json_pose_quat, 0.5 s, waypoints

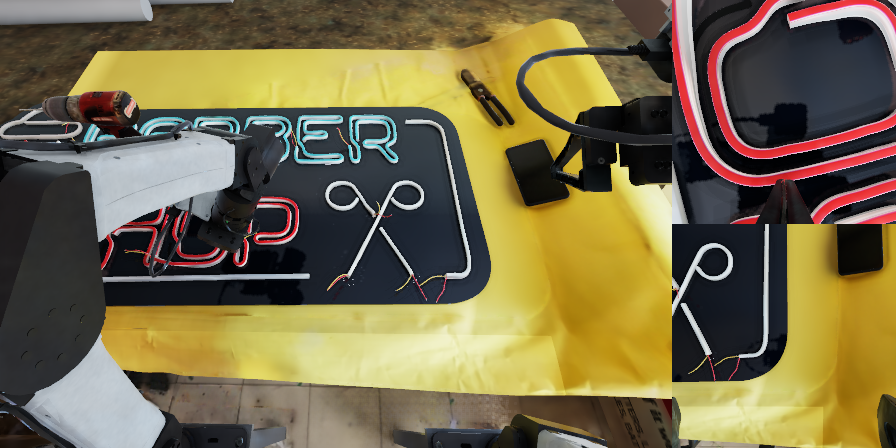R 267 -271 315, 46 1 -89, 2 -100 0, 98. L 334 216 49, 10 44 -89, 98 -21 0, 1. Camera 47 -2 566, 52 2 -86, 2 -100 -1
{"right": {"position": [0.267, -0.271, 0.315], "rotation": [0.001, -0.972, -0.009, -0.236], "gripper": 0.098}, "left": {"position": [0.334, 0.216, 0.049], "rotation": [0.145, -0.757, -0.612, -0.181], "gripper": 0.001}}

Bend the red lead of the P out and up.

{"left": {"position": [0.333, 0.219, 0.052], "rotation": [0.154, -0.755, -0.610, -0.185], "gripper": 0.000}}
